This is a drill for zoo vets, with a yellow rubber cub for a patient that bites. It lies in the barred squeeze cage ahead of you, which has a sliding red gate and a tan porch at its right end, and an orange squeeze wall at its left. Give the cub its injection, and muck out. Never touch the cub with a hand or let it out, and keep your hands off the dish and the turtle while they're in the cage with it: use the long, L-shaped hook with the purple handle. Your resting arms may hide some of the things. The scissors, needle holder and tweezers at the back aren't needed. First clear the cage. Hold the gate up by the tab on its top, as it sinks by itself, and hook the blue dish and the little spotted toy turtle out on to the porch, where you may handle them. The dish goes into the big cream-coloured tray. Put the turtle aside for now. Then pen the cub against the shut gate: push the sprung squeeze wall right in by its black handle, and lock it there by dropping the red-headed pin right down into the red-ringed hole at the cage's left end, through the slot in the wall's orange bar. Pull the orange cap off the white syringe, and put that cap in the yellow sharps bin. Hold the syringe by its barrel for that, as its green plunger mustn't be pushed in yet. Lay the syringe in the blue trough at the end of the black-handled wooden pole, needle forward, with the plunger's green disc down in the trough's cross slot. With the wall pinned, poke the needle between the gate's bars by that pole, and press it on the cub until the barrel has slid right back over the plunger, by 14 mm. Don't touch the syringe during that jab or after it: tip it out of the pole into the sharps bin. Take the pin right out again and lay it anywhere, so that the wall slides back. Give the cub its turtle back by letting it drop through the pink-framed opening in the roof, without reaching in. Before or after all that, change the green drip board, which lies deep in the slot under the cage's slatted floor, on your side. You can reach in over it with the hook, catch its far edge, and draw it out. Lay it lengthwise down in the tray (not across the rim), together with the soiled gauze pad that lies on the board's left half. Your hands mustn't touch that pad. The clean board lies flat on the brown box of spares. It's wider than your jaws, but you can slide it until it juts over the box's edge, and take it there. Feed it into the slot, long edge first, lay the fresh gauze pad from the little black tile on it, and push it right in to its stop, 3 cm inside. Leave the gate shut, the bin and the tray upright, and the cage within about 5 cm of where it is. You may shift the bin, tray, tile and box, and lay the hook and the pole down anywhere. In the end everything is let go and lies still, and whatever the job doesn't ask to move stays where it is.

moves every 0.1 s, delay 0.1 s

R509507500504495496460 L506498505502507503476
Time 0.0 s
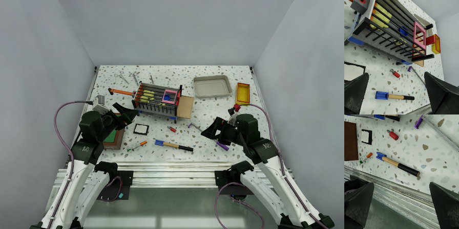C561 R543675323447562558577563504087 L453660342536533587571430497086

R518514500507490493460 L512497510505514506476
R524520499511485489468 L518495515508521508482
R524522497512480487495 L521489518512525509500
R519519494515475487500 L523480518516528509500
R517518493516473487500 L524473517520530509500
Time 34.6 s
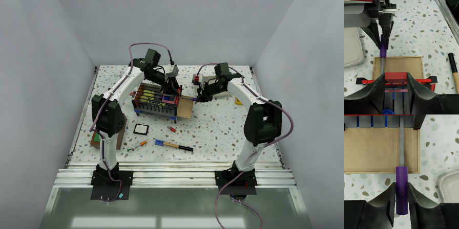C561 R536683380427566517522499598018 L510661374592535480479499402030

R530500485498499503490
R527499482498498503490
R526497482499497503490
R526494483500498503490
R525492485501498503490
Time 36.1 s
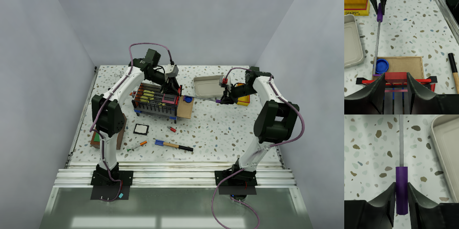C561 R567684376429568519524498597018 L510661374592535480479499402030

R483486487500497505490
R486488486500498504490
R489490485500499504490
R490493483500499503490
R490494483499499503490
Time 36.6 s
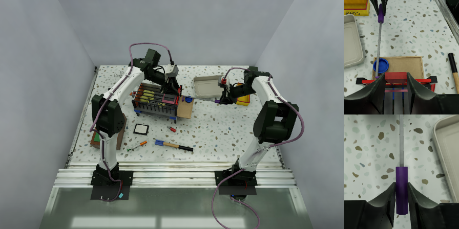C561 R565684375429568517522499598018 L510661374592535480479499402030

R491494485499499503490
R491493488500499503490
R492493489500499503490
R492493489500499504490
R492492489500499504490
R492492490500499503490
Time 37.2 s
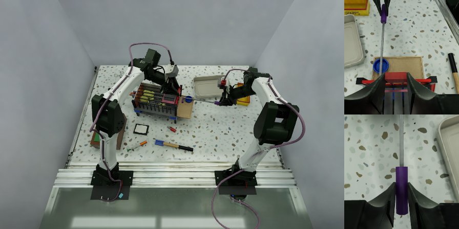C561 R565684373429568516522500598018 L510661374592535480479499402030

R493493494500500503490
R494496496500500503490
R495499497499500503490
R497501498498500503490
hold
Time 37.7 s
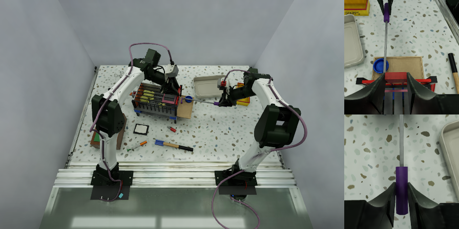C561 R563682371428567516521499598018 L510661374592535480479499402030

hold
hold
R501501501
R501501501
R501501502
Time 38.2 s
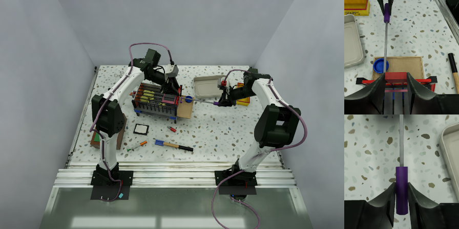C561 R562682371426566516521499598018 L510661374592535480479499402030

R502501502
R502501502
R502501503
R501501503
R501501503
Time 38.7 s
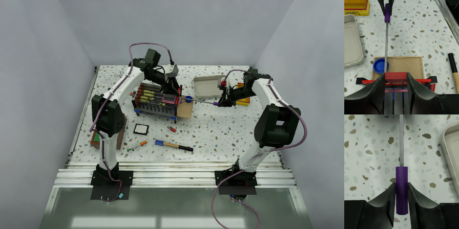C561 R562682371426566515521500598018 L510661374592535480479499402030

R501500503
R501499502
R501499502
hold
hold
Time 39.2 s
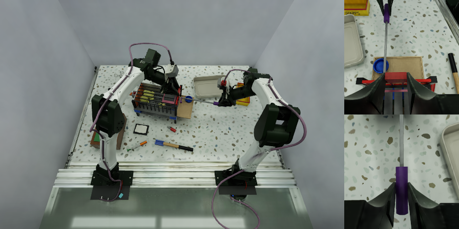C561 R563682371426566516521500598018 L510661374592535480479499402030

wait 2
R497501499500500498490
R495502498500500496490
R494503497500501496490
R493503498500501496490
R493502498500501496490
R495502497500501496490
R494502497500501496490
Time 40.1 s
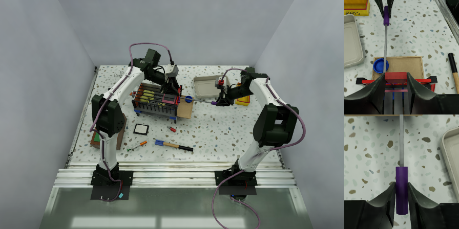C561 R559682372426566515520501598018 L510661374592535480479499402030

R494502497500501496490
R494502498501501497490
R494502498501501497490
R494502498501501497490
R494502497501501497490
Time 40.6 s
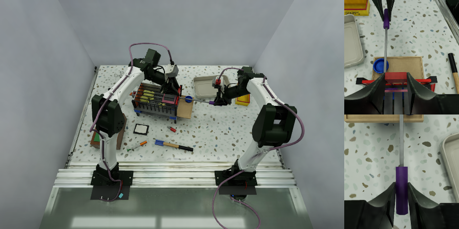C561 R556682372426566515520501598018 L510661374592535480479499402030

R494502496500501497490
R494502496500502496490
R494502497501502496490
R494502498501502496490
R494501498501502497490
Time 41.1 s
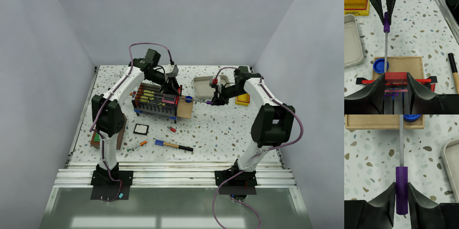C561 R553682373427566514520502598018 L510661374592535480479499402030

R495500498502502497490
R495500498502501497490
R494500498502501497490
R494499498502501496490
R494500499502501496490
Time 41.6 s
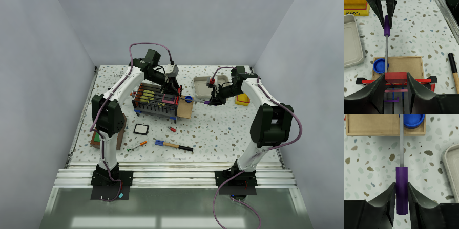C561 R550683373426566513520502598018 L510661374592535480479499402030

R494500499502502496490
R495500500502502497490
R495500501502502497490
R495501501502502497490
R495501501502502497490
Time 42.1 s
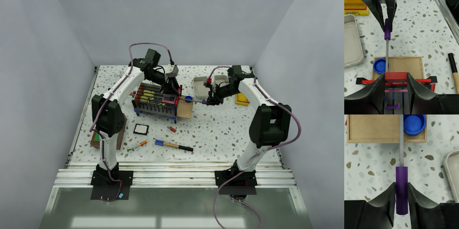C561 R546682373427567513520503598018 L510661374592535480479499402030

R494501502503501497490
R494501503503501497490
R494502503502501496490
R494502504502502496490
R494502506502502497490
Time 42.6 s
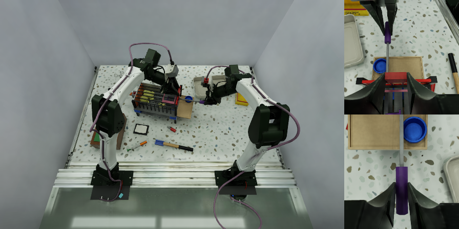C561 R543682374427567513520503598018 L510661374592535480479499402030

R494501508503502497490
R497501508503502497490
R496500509503502497490
R496500510504502497490
R494498511504502497490
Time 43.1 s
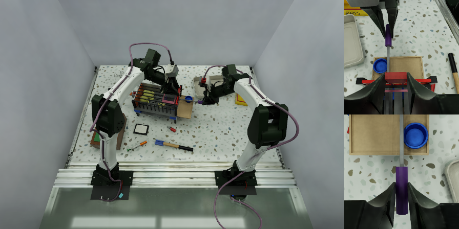C561 R541682374427567513520503598018 L510661374592535480479499402030

R495498511505502497490
R494498511504502497490
R494499511504502497490
R494500510504502497490
R493500510504502497490
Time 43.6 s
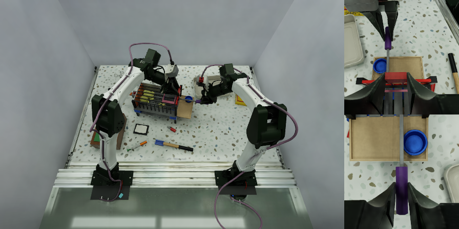C561 R538682375427567513520502598018 L510661374592535480479499402030

R493500510504502497490
R493500510504502497490
R493500511504502497490
R493499511504502498490
R493499511504502498490
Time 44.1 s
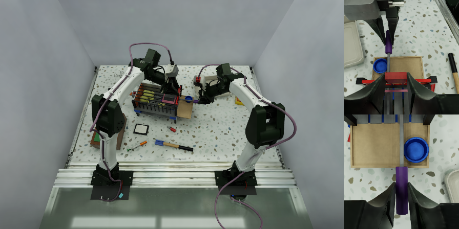C561 R535682375427567513520502598018 L510661374592535480479499402030

R492499511504502498490
R492499511504502497490
R492499511504502497490
R492499511504502497490
R492499511504502498490
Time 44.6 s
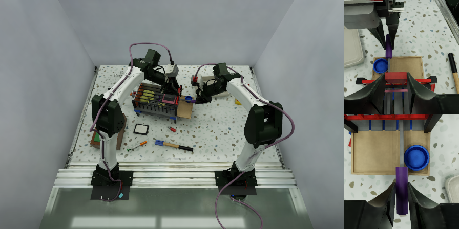C561 R531682375427567512519503598018 L510661374592535480479499402030

R493499511505502498490
R494499508504503498490
R495499506504503497490
R496500502504503497490
R497501500504502497490
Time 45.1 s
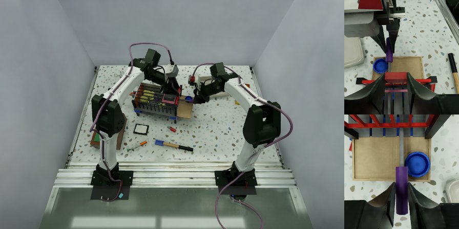C561 R529682375427568512520503598018 L510661374592535480479499402030

R499501500504502497490
R500501497503502498490
R501501494503502498490
R500500493504502498490
R500497492505502498490
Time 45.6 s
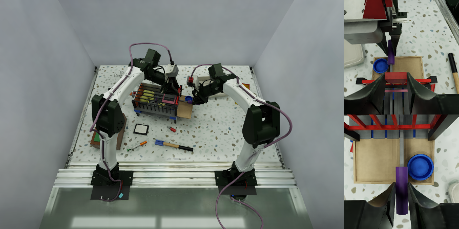C561 R528684374428568511520505598018 L510661374592535480479499402030

R499493493506502498490
R500492494506502498490
R500494494506502498490
R501496493506502498490
R501497493505502498490
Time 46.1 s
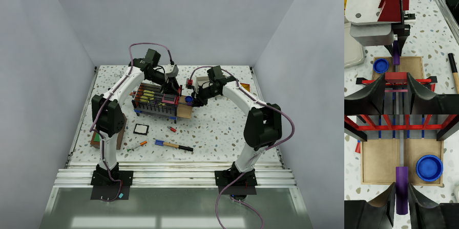C561 R527684370428568511520505598018 L510661374592535480479499402030

R501495493505502498490
R500495494505502498490
R501495495505502498490
R501496497505502498490
R502496500505502498490
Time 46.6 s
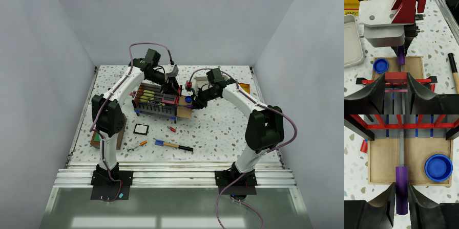C561 R526684368428569510519505598018 L510661374592535480479499402030

R502496501505502498490
R502496500505502498490
R503496501506502498490
R502496501505502498490
R501496502504501499490
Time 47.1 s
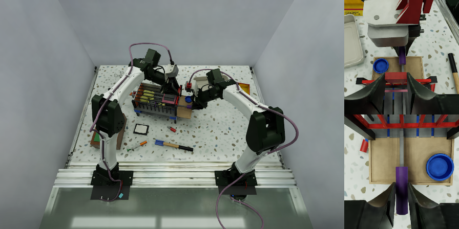C561 R526684367429569512520503598018 L510661374592535480479499402030

R501498503
R500502501
R501503500
R500502499
hold
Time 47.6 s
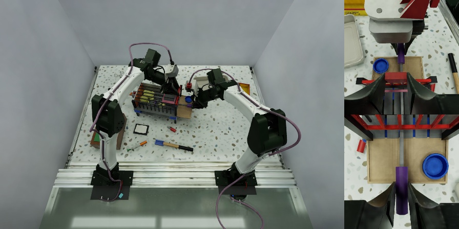C561 R526682368429569515521500598018 L510661374592535480479499402030

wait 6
R510503497499501498490
R520505495498502496490
R524504492497501498490
R524501489497500500490
R526498490
R525498488
R524497488
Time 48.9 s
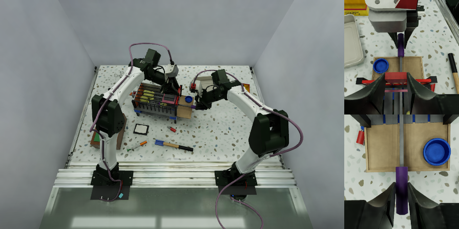C561 R533684367431570515523502597018 L510661374592535480479499402030

R523497488
R523497488
R523497487500497502490
R522497487500497502490
R522497486500497502490
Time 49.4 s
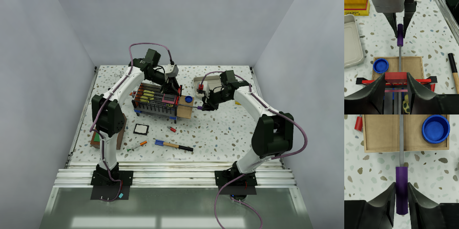C561 R541684365431571515523502597018 L510661374592535480479499402030

R521497487500497502490
R520497486500497502490
R520496487500498502490
R520496486500498502490
R520494488500498503490
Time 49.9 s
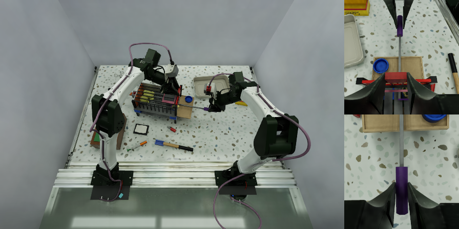C561 R550684363431571516524501597018 L510661374592535480479499402030

R520493489501497503490
R518492492501497503490
R515491494502497503490
R512490496502497503490
R507489498502497503490
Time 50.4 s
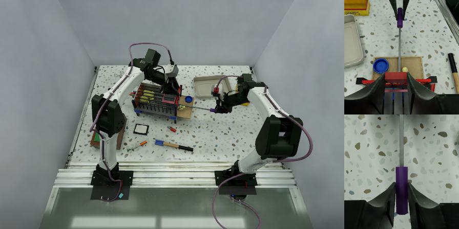C561 R557684361431571516523501597018 L510661374592535480479499402030

R506491498501498502490
R505493499501498502490
R506495499
R508497499501499501490
R508498498
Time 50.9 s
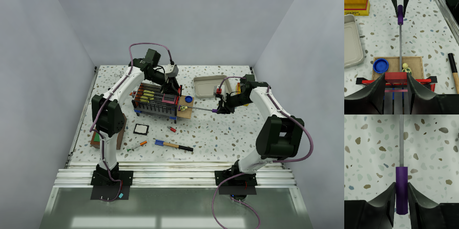C561 R560684360432571516522500597018 L510661374592535480479499402030

R505497498
R503497497
R502497497
R501497497
R501497497
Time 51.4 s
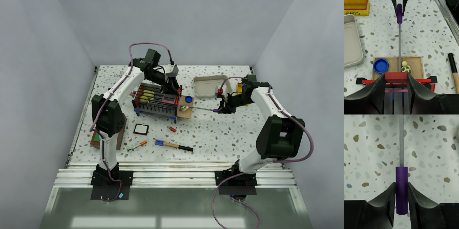C561 R561684361432571516522499598018 L510661374592535480479499402030

R501497497
R501497498
R501497499
R499497500
R499497502
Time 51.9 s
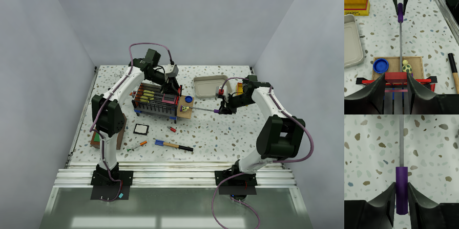C561 R562684360432571515522500598018 L510661374592535480479499402030

R498497503
R499498503
R499500502
hold
hold
